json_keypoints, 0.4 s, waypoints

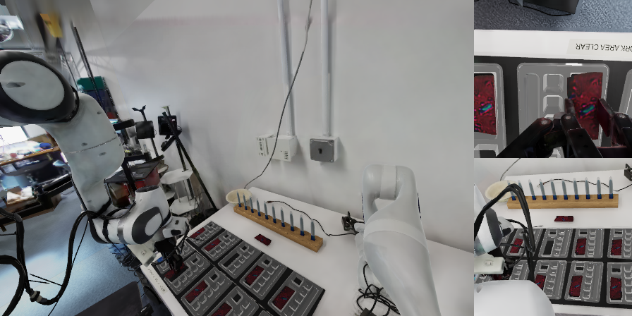R 328 228 50, -1 0 -100, -23 97 0, 28. Camera 290 -402 644, 50 80 -34, 81 -57 -16
{"arm": {"points": [329.8, 227.3, 169.8, 333.6, 204.0, 49.7, 322.7, 251.1, 49.9]}}

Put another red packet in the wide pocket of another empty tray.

{"arm": {"points": [336.6, 234.6, 159.7, 338.3, 225.0, 39.7, 334.4, 244.6, 39.7]}}
